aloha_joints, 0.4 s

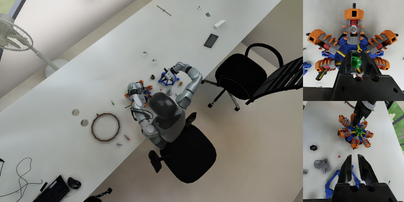R joints -55 -91 74 21 48 -52 55, 257 -212 148, 24 74 -63, 93 2 38, 13. L joints -105 2 -112 78 11 -81 -48, 289 -4 75, -4 6 -100, 39 92 4, 20. Camera -76 196 1235, 23 -20 -95, -68 -74 -1
[-1.841, 0.030, -1.961, 1.369, 0.186, -1.418, -0.833, 0.25, -0.961, -1.582, 1.298, 0.371, 0.835, -0.905, 0.952, 0.16]

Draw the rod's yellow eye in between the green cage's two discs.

[-1.821, -0.004, -2.015, 1.427, 0.278, -1.430, -0.712, 0.25, -0.961, -1.582, 1.298, 0.371, 0.835, -0.905, 0.952, 0.17]
